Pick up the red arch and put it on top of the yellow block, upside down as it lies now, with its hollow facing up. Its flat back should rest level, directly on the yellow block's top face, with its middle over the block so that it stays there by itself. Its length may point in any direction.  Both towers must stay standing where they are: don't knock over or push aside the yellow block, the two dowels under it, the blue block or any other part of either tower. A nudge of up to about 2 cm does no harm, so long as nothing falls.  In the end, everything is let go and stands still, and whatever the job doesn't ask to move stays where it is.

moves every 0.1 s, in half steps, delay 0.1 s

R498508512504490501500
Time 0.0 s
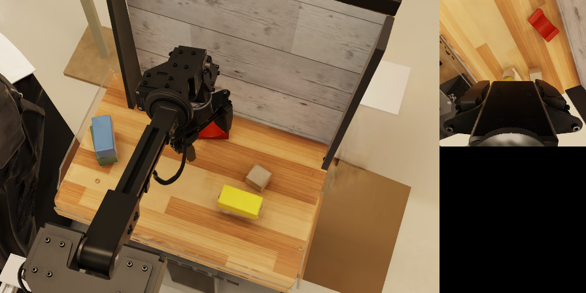C567 R493678327509599489427500432056

R501518517504480499500
R496528526508472500500
R493536531510466501500
R493542529510466503500
R494544527508466502500
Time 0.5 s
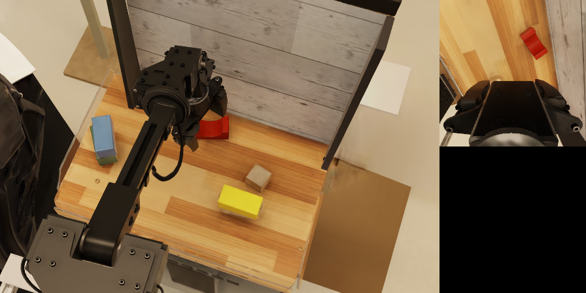C567 R492682335511599503446509416056

R493548523508466502500
R494552521508466502500
R495554515506466502500
R496552511506468502500
R498536501501482502500
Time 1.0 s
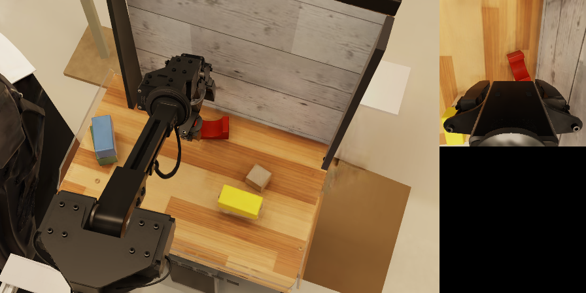C567 R490692343507598516475518405056

R501532498501486502500
R499534502504480501500
R501538498501484502500
R503532497499488502500
R504528493499490502500
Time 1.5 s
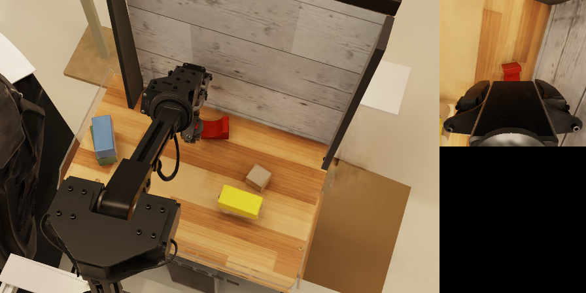C567 R489697345503598521490522403056

R504524493502490501500
R503526490500492500500
R505526491499492502500
R507522492499492502500
R507518490
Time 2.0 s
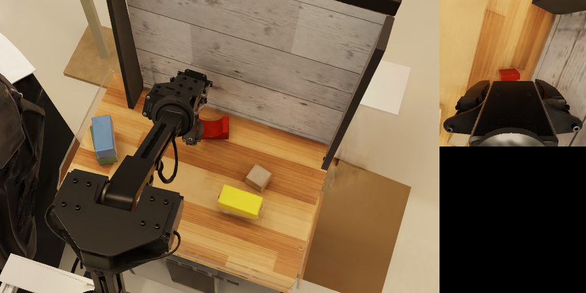C567 R488700346501597525499525403056

R505512489
R505510489
R507510490
R505510491
R505510491
R505510489
R505510489
R507510490
R507510490
R505508491
R505510491
R505510489
R507510490
R505510491
R505510491
R505510491
R507508490
R505510489
R505510489
R505508491
R505510491
R507510490
R505510489
R505510489
R512518489
R516528488496504499500
R516538488496506501500
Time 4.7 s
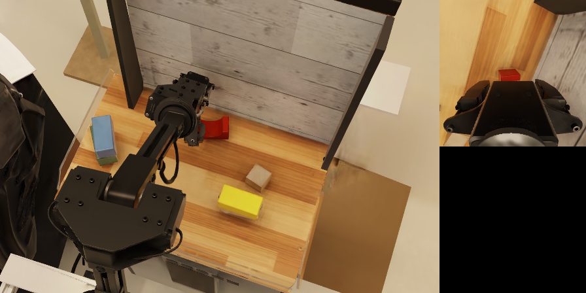C567 R488703346501597525500525403056

R514542488496504501500
R510536486
R509530486
R506528487
R506528487
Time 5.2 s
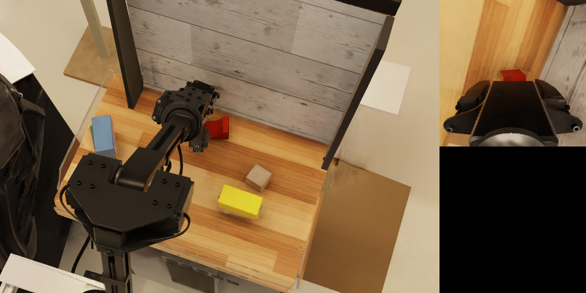C567 R490708346501597525499525403056

R506526487
R506520487
R505518489
R506522487
R505520489
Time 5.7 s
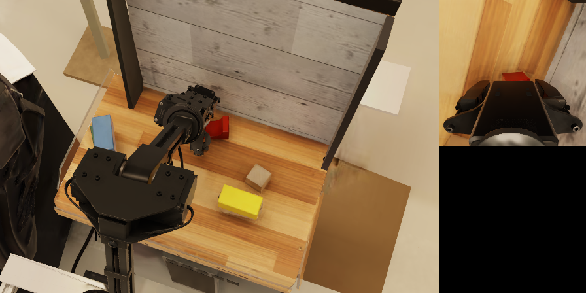C567 R490712346501597525499525403056

R504516487496502501460
R504510487498502501460
R505508489498502501460
R506510487496502501466
R506510487496502499466
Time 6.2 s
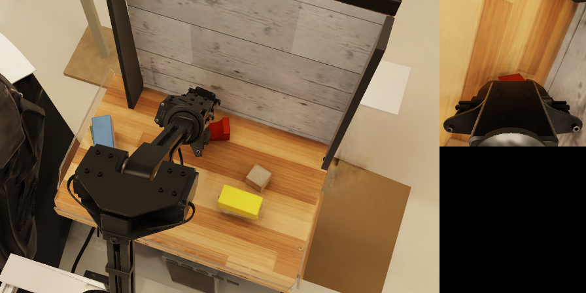C567 R490712346501597525499525403034

R506510487496502499466
R504510487
R504510487
R505508489
R505508489
R504510487
R504510487
R504508489
R505508489
R505508489
R504510487
R504510487
R504510487
R505508489
R504508489
R504510487
R504508489
R504510487
R504510487
R504510489
R504508489
R505508489
R506510487
R506508487
R505508489
R505508489
R507482485
R505454483498504501490
R511422466498516501490
R522396455501528498490
R532402430501532496490
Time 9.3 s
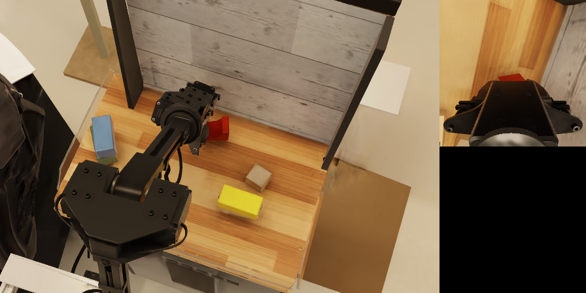C567 R490700342501597523488523403034

R535418412501532496490
R534452408499528498490
R530478421499522498490
R525494432498518499490
R521496444498516499490
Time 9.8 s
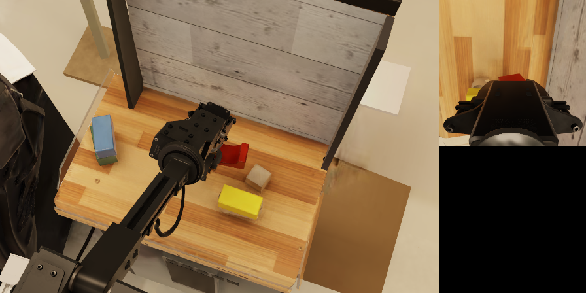C567 R496689325506597524470524408034

R515498459498510499490
R511506466498508499490
R510510467496506499490
R509512469496506499490
R508508473
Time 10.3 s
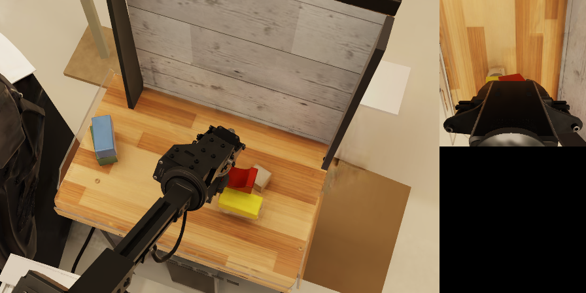C567 R498689319507597522464523410034

R508508475
R509508478500504500490
R509508478
R509506478499504498490
R505506483
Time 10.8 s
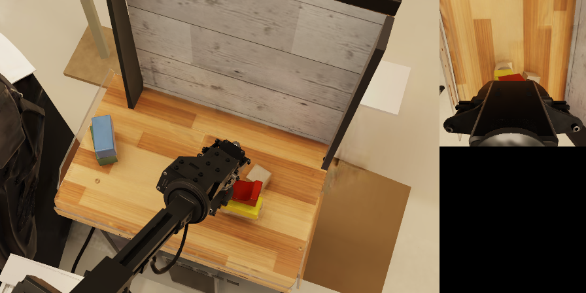C567 R500691315508597521463522410034

R504504489
R503504490
R503502490
R505502491
R505502491
R503504490
R502504492
R502502492
R503502490
R503502490
R502502492
R503504490
R502502492
R502502492
R503504490
R503504490
R505502491
R502502492
R503504490
R505502491
R503504490
R502502492
R502502492
R503504490
R504508489
R505512485
R503514482
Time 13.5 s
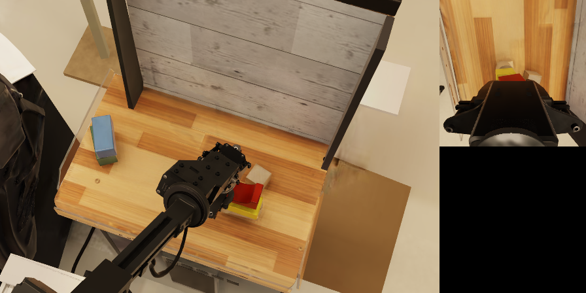C567 R500691314509597521462523410034

R503516482
R502516486
R503516490
R501516490
R501516490
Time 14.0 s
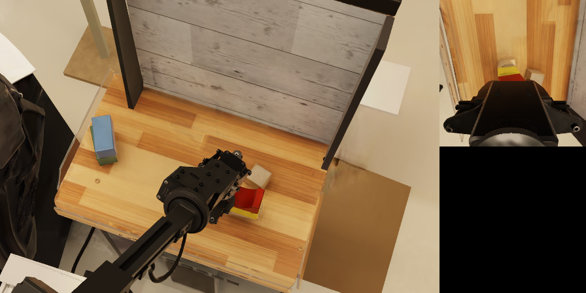C567 R501693313510597523463525411034

R501516490
R501516490
R501516490
R501516490
R499514489
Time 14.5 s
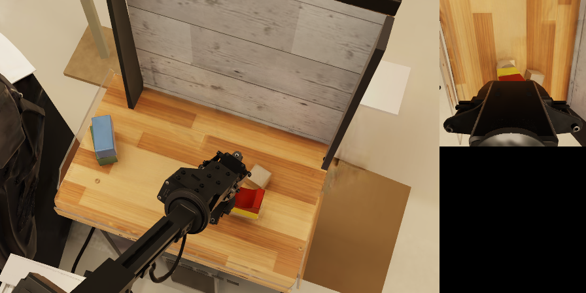C567 R501694314511597523463526411034

R500500500500500500490
hold
R499504496
R498506493
R500504494498502501514
R500502492498502501514
R500502492498500501513
R502504494
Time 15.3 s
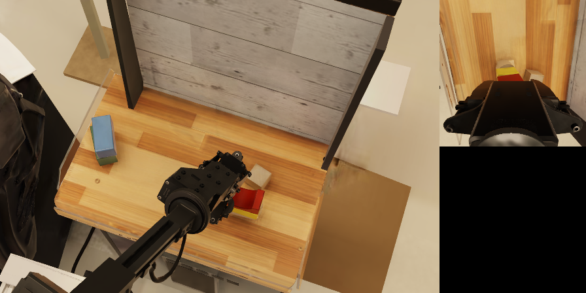C567 R501694314511597524463526411047

R500484494498502501509
R502464494498502499508
R502434492500502500505
R504410495
R505440497
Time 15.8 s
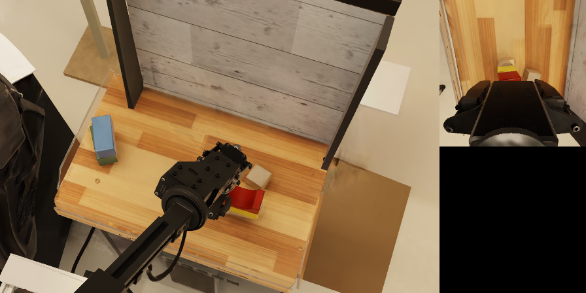C567 R500685314508597522463523410055

R505480497
R503502490
R503502490
R502502492
R502502492
R502502492
R502502492
R502502492
R503502490
R502502492
R502502494
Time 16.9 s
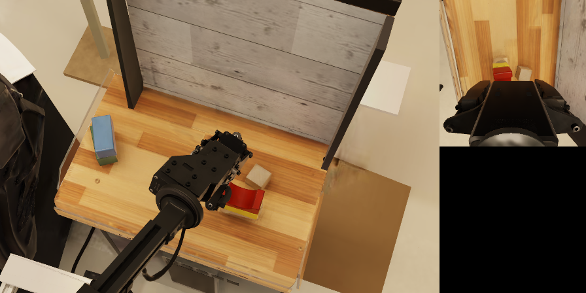C567 R500680314508597524463526411055

R502502494
R502502494
R504502495
R502502494
R502502494
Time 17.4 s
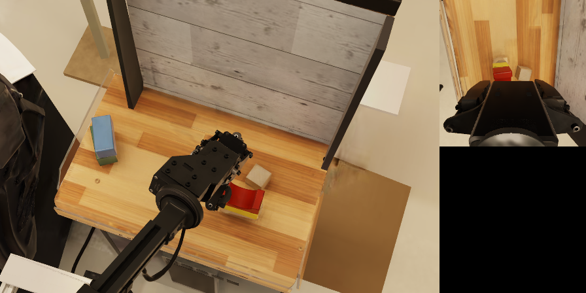C567 R500680314508597524463526411055

R502502494
R502502494
R502502494
R502502494
R504502495
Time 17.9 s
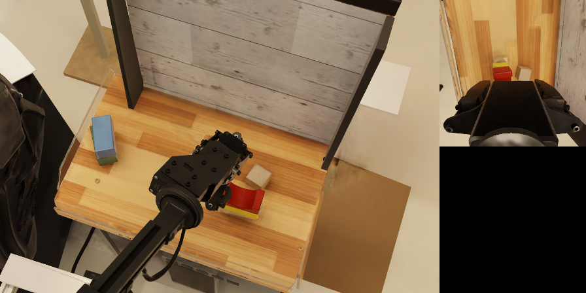C567 R500680314508597524463526411055

R504502495
R502502494
R502502494
R502502494
R502502494
R502502494
R502500494
R502502494
R501502496
R501502496
R502502494
R504502495
R504502495
done
